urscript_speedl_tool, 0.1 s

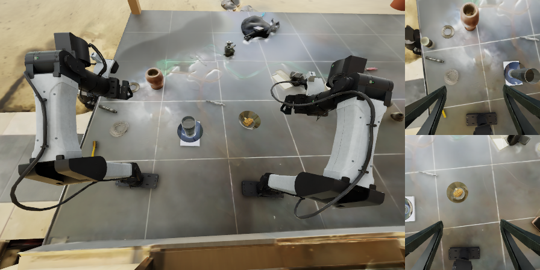R 382 445 344, 3 89 46, 100 0 -5, 98. L -324 437 401, 5 87 49, 100 -1 -10, 98. Camera 750, 3 89 45, 100 -3 0

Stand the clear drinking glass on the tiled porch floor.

speedl(in_tool([0.000, 0.000, 0.000, 0.00, 0.00, 0.00]), a=5) # right
rq_move(0) # right
speedl(in_tool([-0.017, 0.068, 0.027, -0.02, -0.07, 0.16]), a=5) # left
rq_move(0) # left
